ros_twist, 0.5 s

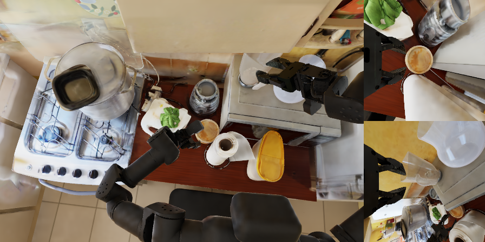R 584 -39 509, 58 48 -66, -71 70 -11, 44. L 403 156 77, 30 -42 -85, -81 -58 0, 49. Camera 123 197 1244, 29 4 -96, 12 -99 0

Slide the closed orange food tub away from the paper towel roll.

right_twist: {linear: {x: 0.000, y: 0.000, z: 0.000}, angular: {x: 0.00, y: 0.00, z: 0.00}}
right_gripper: {position: 0.043}
left_twist: {linear: {x: 0.112, y: -0.097, z: 0.034}, angular: {x: -0.03, y: 0.30, z: 0.21}}
left_gripper: {position: 0.034}
